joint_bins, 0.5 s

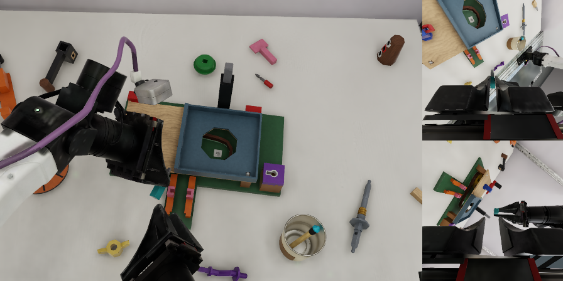R joints 86 93 58 -6 51 -84, 183 66 182, 80 42 -43, 13 57 81, 35. L joints -27 86 78 -53 31 -12, 253 74 192, 13 -65 -75, -43 -72 54, 12. Camera -12 22 863, 44 -4 -90, -1 -100 4

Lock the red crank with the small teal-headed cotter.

127 128 127 131 128 126 104 127 127 128 128 128 130 0
